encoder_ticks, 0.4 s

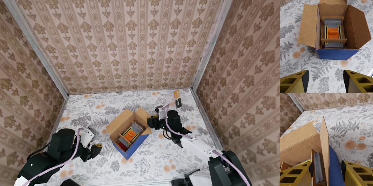R joints 18 75 35 14 -24 16, 341 -124 179, 66 64 -40, 49 -77 -42, 40. L joints -30 42 55 -56 12 11, 178 167 262, 53 -53 -66, -71 -71 0, 49. Camera -89 -35 896, 67 -4 -74, -7 -100 -1
2258,2897,2449,2210,1780,2235,40,1711,2527,2676,1416,2179,2168,49

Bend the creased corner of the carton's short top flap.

2266,2911,2465,2223,1807,2240,40,1711,2527,2675,1416,2179,2168,50
